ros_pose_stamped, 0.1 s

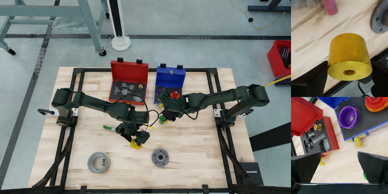R 83 -104 139, 50 43 -75, -36 -68 -64, 68. L -136 60 93, -53 -18 -83, -39 -81 44, 51. Camera -304 10 1007, 43 -1 -90, 0 -100 1
right_pose: {position: {x: 0.0833, y: -0.1042, z: 0.1389}, orientation: {x: -0.897, y: 0.267, z: -0.189, w: 0.299}}
right_gripper: {position: 0.0678}
left_pose: {position: {x: -0.1357, y: 0.0598, z: 0.0933}, orientation: {x: 0.920, y: -0.259, z: -0.242, w: 0.169}}
left_gripper: {position: 0.0506}

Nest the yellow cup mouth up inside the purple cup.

right_pose: {position: {x: 0.0466, y: -0.0642, z: 0.1569}, orientation: {x: -0.831, y: 0.317, z: -0.140, w: 0.435}}
right_gripper: {position: 0.0686}
left_pose: {position: {x: -0.0857, y: 0.0705, z: 0.1213}, orientation: {x: 0.862, y: -0.354, z: -0.165, w: 0.321}}
left_gripper: {position: 0.0095}
